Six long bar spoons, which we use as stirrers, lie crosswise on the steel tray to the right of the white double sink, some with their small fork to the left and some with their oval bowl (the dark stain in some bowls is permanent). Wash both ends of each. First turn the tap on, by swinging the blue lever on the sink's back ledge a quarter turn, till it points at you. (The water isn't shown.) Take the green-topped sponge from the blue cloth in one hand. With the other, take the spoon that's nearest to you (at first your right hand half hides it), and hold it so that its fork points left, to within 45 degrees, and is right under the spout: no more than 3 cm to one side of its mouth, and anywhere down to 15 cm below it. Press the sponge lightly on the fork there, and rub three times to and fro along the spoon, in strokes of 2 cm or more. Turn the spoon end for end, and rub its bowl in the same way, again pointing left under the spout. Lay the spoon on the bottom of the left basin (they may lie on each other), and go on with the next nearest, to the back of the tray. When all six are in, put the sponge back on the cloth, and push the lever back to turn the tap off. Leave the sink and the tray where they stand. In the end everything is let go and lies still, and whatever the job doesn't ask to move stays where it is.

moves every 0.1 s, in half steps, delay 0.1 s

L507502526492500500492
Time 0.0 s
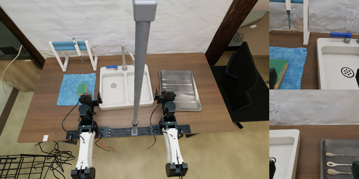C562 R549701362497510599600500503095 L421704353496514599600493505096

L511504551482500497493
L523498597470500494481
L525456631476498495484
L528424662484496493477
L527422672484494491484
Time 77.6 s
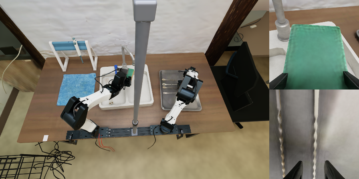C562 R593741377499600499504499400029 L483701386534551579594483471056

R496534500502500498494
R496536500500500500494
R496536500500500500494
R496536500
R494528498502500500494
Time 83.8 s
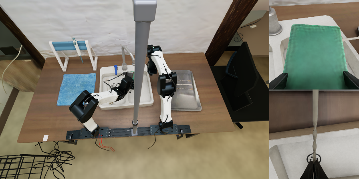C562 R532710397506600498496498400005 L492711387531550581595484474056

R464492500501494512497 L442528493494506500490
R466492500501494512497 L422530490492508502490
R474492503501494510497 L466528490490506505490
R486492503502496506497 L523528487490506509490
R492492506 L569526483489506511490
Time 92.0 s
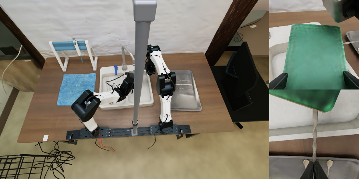C562 R527710397502600498501502600005 L496709387538543582592480467056

R498490500 L442548491483496511490
R498490500 L507540488483498511490
R500490500 L555534485483498511490
R500490500 L579530486483500511490
R498490500 L523536485484500509490
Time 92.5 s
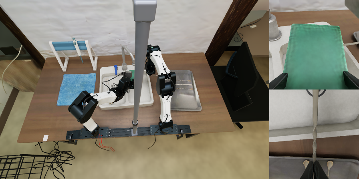C562 R527710397502600497501503600005 L493709388536544582593481470056

R496490500 L461544488484498509490
R496490502 L412550492484496509490
R496490502 L390554490484496509490
R498490504 L442550491483496511490
R500490502 L505542488483498511490
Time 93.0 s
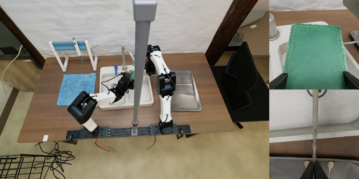C562 R527710397501600497502503600005 L489710387537544582593479469056

R500490502 L555536485485500511490
R500490502 L579532486485500511490
R498490500 L525538485486500509490
R496490502 L463544488484498509490
R495494482506504504497 L412516490484496509490
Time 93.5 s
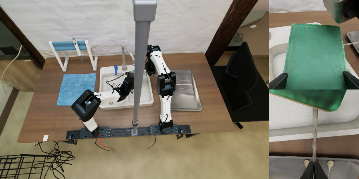C562 R527710397502600497502503600005 L497709387537543582593481468056

R496498462508508506497 L390488490481498511490
R498506414514516507497 L382464492483492511490
R498504386524522507497 L390440494490490505490
R478506377528534509497 L392446490492488504490
R458510390531546512497 L388456490492486504490
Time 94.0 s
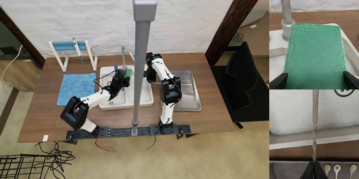C562 R527713378498600497507504600005 L478702387532548582595481474056

R413512429525562513497 L380474492494484504490
R384514454515574513497 L378488490494484504490
R360508491507584514497 L376502488494484504490
R355508507501592516497 L379510486494486504490
R354508527491594516497 L381508486494488502490
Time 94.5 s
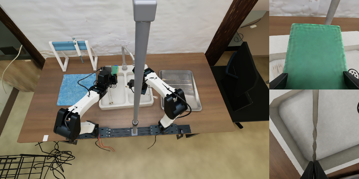C562 R506714361492599506536497593005 L454697387520550585597481488056

R350504538487594517497 L383506486496488502490
R351504550477588521497 L386502488498490500490
R355504555469584522497 L391502486498490500490
R361506557461576524497 L391502486498492500490
R365508555457570526497 L393500486500492500490
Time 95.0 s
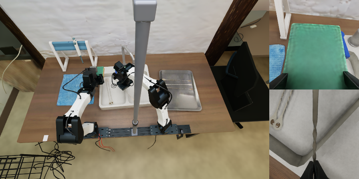C562 R473713370479598500574515565005 L428698387508551585598482501056

R365510551454562530497 L395500487500492500490
R365510549454558534497 L396502489500492498490
R410512529467542522497 L436502493
R458512508477528511497 L472500499
R494510494486516499497 L500490502502506500490
